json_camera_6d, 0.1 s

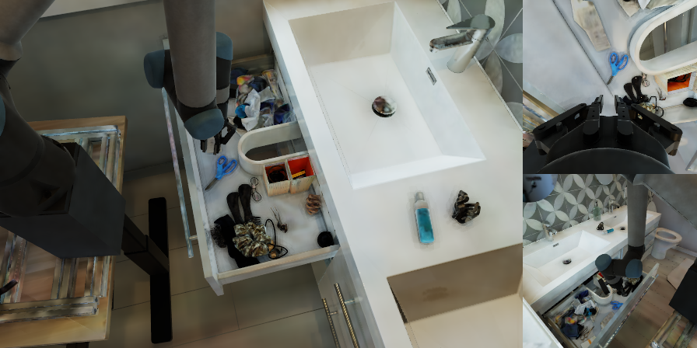R -137 -74 1037, -13 74 66, 97 22 -6, 24. Camera 787, 0 -45 -89
{"arm": {"position": [-0.137, -0.074, 1.037], "rotation": [0.192, -0.634, 0.749, 0.973, 0.224, -0.060], "gripper": 0.024}}

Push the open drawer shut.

{"arm": {"position": [-0.148, -0.105, 0.996], "rotation": [-0.252, -0.720, 0.647, 0.967, -0.155, 0.204], "gripper": 0.024}}
